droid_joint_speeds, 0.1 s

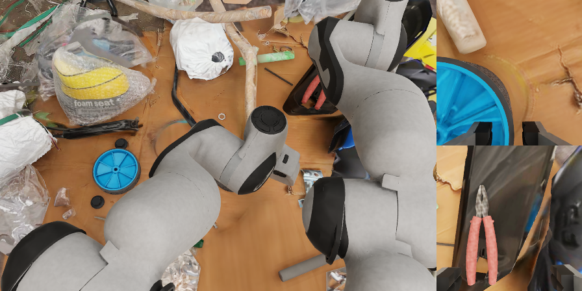R joints -12 56 -6 -61 4 119 60, 755 -467 157, 4 -4 -100, -54 -84 1, 77. L joints -40 50 -1 -88 1 138 32, 530 -208 59, 0 0 -100, -48 -88 0, 25. Camera 200 -88 973, 41 -3 -91, -7 -100 0

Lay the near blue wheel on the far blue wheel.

[0.00, 0.00, 0.00, 0.00, 0.00, 0.00, 0.00, 0.00, 0.00, -0.28, -0.01, -0.08, 0.00, -0.21, 0.00, 0.68]
